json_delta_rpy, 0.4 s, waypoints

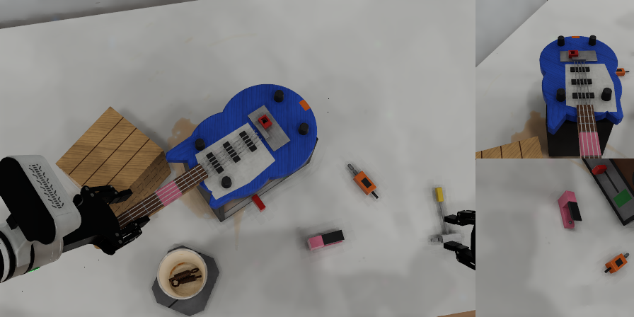R 205 -334 82, 48 40 -78, 87 -16 46, 33. L 319 112 190, 25 -62 -74, -93 -36 -1, 36. Camera 109 15 1037, 28 -6 -96, -22 -97 0

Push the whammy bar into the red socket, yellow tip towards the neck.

{"right": {"position": {"x": -18.2, "y": -64.6, "z": -15.2}, "rotation": {"roll": -0.9, "pitch": 16.6, "yaw": 1.0}, "grip": 0.55}, "left": {"position": {"x": -0.2, "y": -0.2, "z": -0.3}, "rotation": {"roll": -0.1, "pitch": 0.1, "yaw": 0.0}}}
